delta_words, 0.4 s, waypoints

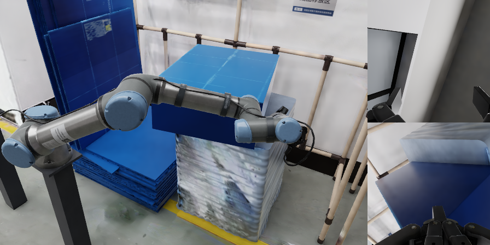R 357 628 1019, 13 42 90, -56 78 -29, 0. L -448 -39 1703, 41 -79 45, -64 -60 -48, 87. Camera 1463, 1 54 84, 100 -1 0

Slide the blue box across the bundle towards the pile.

R right 0 tipaway 0 open 1 L right 168 down 209 near 56 tipnear 16 cw 8 tipleft 12
